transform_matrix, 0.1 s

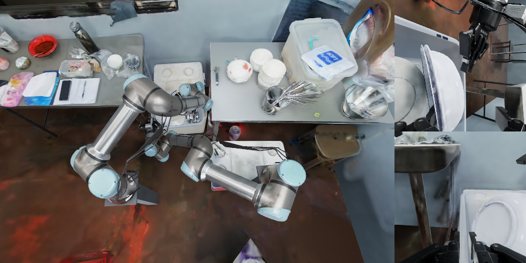R 524 317 -257, 92 8 -38, 8 -100 0, 17. L 597 205 -187, -7 82 -57, -4 57 82, 87. Camera -142 7 1076, 38 -1 -92, -6 -100 -1
right matrix: 0.383 0.084 0.920 0.524 0.031 -0.996 0.078 0.317 0.923 -0.001 -0.384 -0.257; gripper: 0.017
left matrix: -0.997 -0.039 -0.069 0.597 -0.079 0.568 0.819 0.205 0.007 0.822 -0.569 -0.187; gripper: 0.087

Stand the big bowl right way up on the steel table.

right matrix: 0.385 0.086 0.919 0.524 0.032 -0.996 0.079 0.317 0.922 -0.001 -0.386 -0.257; gripper: 0.000
left matrix: -0.997 -0.042 -0.067 0.599 -0.079 0.569 0.819 0.204 0.004 0.821 -0.570 -0.184
